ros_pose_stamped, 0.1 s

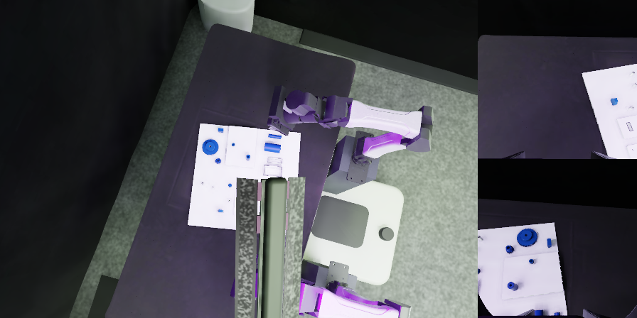R 357 -239 204, 75 1 -67, 3 -100 2, 54. L 334 245 212, 73 -2 -68, -3 -100 0, 73. Camera 382 144 1338, 5 -20 -98, -97 -25 1
right_pose: {position: {x: 0.3565, y: -0.2386, z: 0.2043}, orientation: {x: 0.913, y: 0.018, z: 0.408, w: 0.001}}
right_gripper: {position: 0.0544}
left_pose: {position: {x: 0.3337, y: 0.2451, z: 0.2118}, orientation: {x: 0.916, y: -0.015, z: 0.401, w: 0.006}}
left_gripper: {position: 0.0734}

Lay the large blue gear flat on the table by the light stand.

right_pose: {position: {x: 0.4044, y: -0.2044, z: 0.1657}, orientation: {x: 0.917, y: 0.051, z: 0.395, w: -0.018}}
right_gripper: {position: 0.0532}
